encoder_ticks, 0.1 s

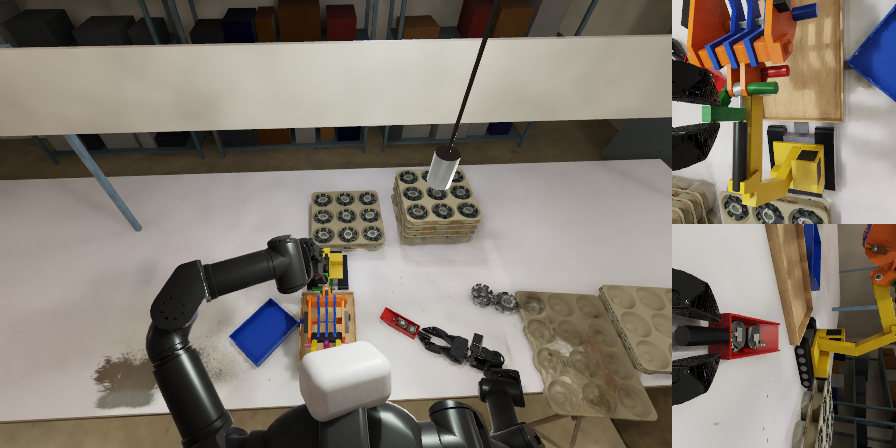R joints 1 -40 4 -56 -33 -30 70, 405 -339 23, 55 80 -25, 82 -57 0, 32. L joints -126 28 -111 -101 -114 -53 36, 509 25 313, 23 -27 -94, 97 -3 25, 16. Camera -57 16 1258, 64 -3 -77, -5 -100 0
2064,1596,2098,1413,1667,1703,2843,32,619,2365,791,904,754,1448,2463,16

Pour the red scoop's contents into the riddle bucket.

2070,1594,2098,1404,1667,1711,2838,0,621,2364,789,906,748,1453,2458,0
